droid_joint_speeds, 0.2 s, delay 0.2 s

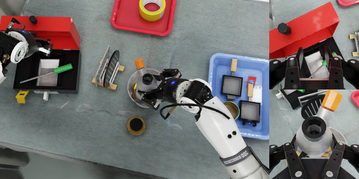R joints -43 -21 47 -87 35 -22 56, 445 -20 206, 24 67 -70, 91 -40 -6, 65. L joints -49 51 -46 -93 -35 16 -68, 508 335 261, 57 2 -82, -21 -96 -17, 43. Camera 156 -42 1052, 30 6 -95, 21 -98 0

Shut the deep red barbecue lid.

[0.12, 0.05, 0.10, 0.15, -0.18, -0.19, 0.01, 0.73, -0.05, -0.21, 0.19, 0.49, 0.02, 0.34, 0.21, 0.50]
